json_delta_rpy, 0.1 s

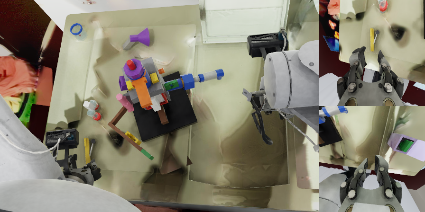R 349 -250 151, 18 12 -98, 17 -98 -9, 19. L 216 189 46, 50 27 -82, 23 -96 -18, 32. Camera 105 -205 847, 31 25 -92, 11 -97 -23

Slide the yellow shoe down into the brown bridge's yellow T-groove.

{"right": {"position": {"x": 5.9, "y": -12.5, "z": -1.0}, "rotation": {"roll": -0.9, "pitch": 2.0, "yaw": -2.1}}, "left": {"grip": 0.28}}
